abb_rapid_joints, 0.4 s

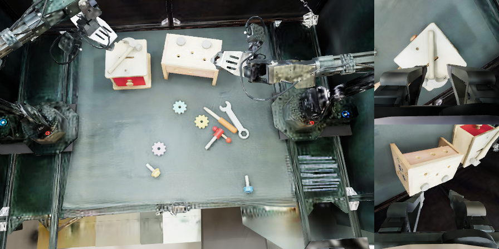R joints -2 -28 38 -45 53 119, 122 -153 237, 58 47 -67, -3 83 56, 43. L joints 38 -6 7 0 88 168, 205 208 224, 0 -1 -100, 65 76 0, 30. Camera -308 -23 995, 29 -2 -96, -6 -100 0
T_ROB_R: MoveAbsJ [-1.6,-27.7,38.0,-45.1,53.5,118.9], vmax, fine, tool0;
T_ROB_R: g_MoveTo 43.2;
T_ROB_L: MoveAbsJ [38.2,-5.7,7.3,-0.1,88.3,168.2], vmax, fine, tool0;
T_ROB_L: g_MoveTo 30.3;

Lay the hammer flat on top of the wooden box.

T_ROB_R: MoveAbsJ [-2.0,-25.9,38.6,-44.9,53.3,118.8], vmax, fine, tool0;
T_ROB_R: g_MoveTo 43.3;
T_ROB_L: MoveAbsJ [38.2,-6.1,7.3,-0.1,88.8,168.2], vmax, fine, tool0;
T_ROB_L: g_MoveTo 31.7;
